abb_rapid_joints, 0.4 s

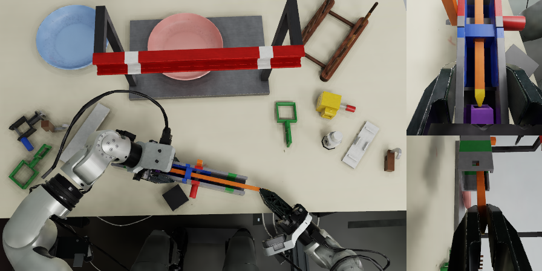R joints 5 -63 26 1 -53 -28 -46, 233 -148 73, 66 75 0, 1 0 100, 7. L joints -66 57 -61 6 -36 14 -65, 277 49 76, -14 -69 -71, -98 19 1, 38. Camera 136 -21 830, 28 1 -96, 2 -100 0
T_ROB_R: MoveAbsJ [5.5,-63.0,25.8,1.3,-53.4,-28.0,-45.7], vmax, fine, tool0;
T_ROB_R: g_MoveTo 7.5;
T_ROB_L: MoveAbsJ [-66.3,57.4,-60.6,5.8,-36.3,13.5,-64.9], vmax, fine, tool0;
T_ROB_L: g_MoveTo 38.0;

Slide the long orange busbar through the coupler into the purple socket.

T_ROB_R: MoveAbsJ [5.0,-60.8,26.6,-2.2,-53.6,-24.8,-41.8], vmax, fine, tool0;
T_ROB_R: g_MoveTo 0.0;
T_ROB_L: g_MoveTo 0.0;
